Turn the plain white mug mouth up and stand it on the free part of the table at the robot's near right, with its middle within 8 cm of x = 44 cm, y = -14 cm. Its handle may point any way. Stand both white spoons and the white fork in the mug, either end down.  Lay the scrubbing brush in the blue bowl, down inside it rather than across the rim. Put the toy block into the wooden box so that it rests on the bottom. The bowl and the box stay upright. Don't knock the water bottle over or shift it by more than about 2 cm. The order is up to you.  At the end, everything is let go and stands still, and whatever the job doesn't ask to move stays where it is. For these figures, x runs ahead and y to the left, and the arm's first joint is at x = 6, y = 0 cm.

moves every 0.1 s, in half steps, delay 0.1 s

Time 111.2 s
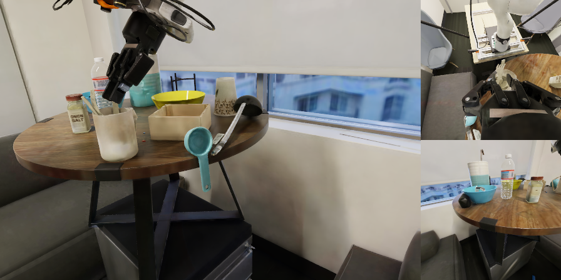C521 R450523374454579459433500574037e388442337

R500500504
R500500504
R500500504
hold
hold
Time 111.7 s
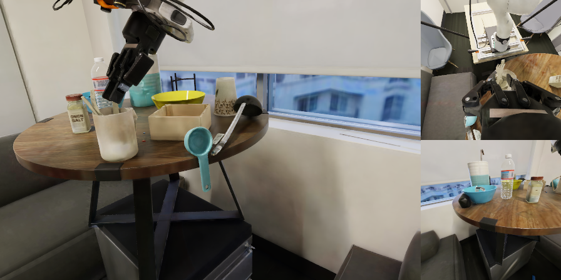C521 R450523374454579459433500575037e388442337

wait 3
R511476510
R521454518
R529416526499500502540
R532388529497500503540
R531370526497500503540
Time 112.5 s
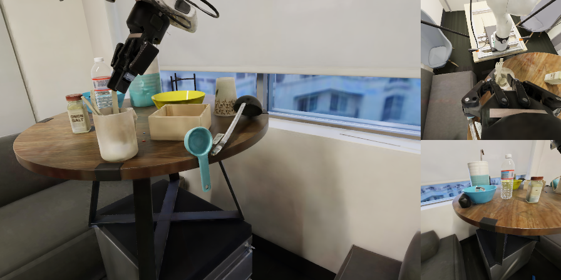C521 R453516377455580460433500575044e391443338

R530364524497500503540
R522402517495500502531
R516444510495500502522
R509478503493498502513
R503494499492498504500
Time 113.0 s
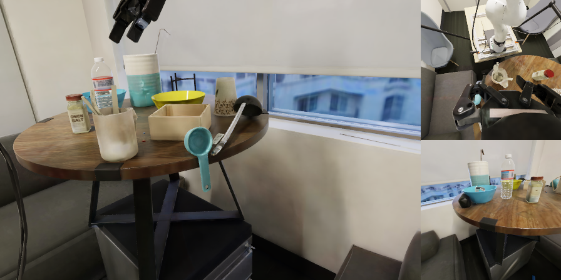C521 R457498381455581462434498575087e396445340

R499496497492498504500
R496494494493498502500
R498492495494498500500
R498494493
R500496494
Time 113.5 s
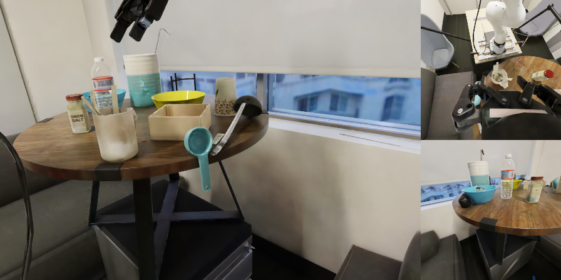C521 R457498381453579460434499575089e398446342

R501498496
R501500496
hold
hold
hold
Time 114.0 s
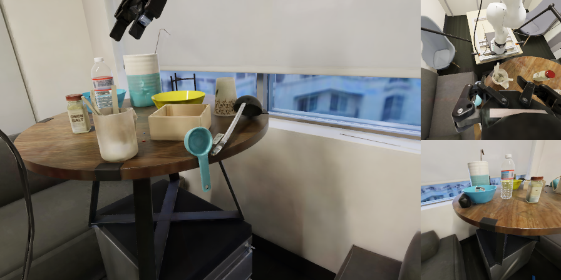C521 R457497381454579459434500575089e398446342

hold
hold
hold
hold
hold
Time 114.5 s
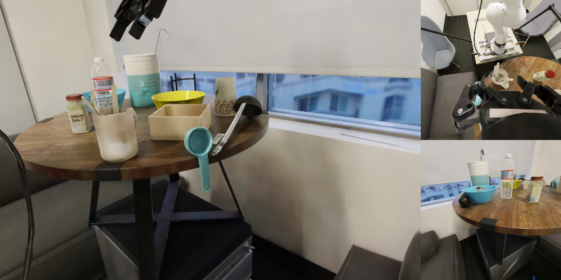C521 R457497381454579459434500575089e398446342

hold
hold
hold
hold
hold
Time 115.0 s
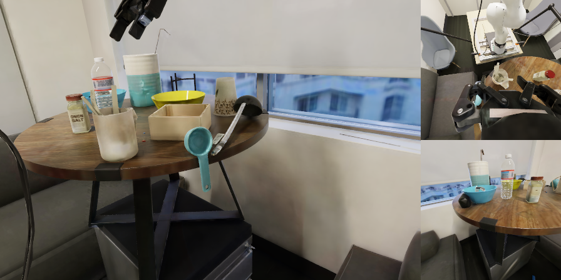C521 R457497381454579459434500575089e398446342

done
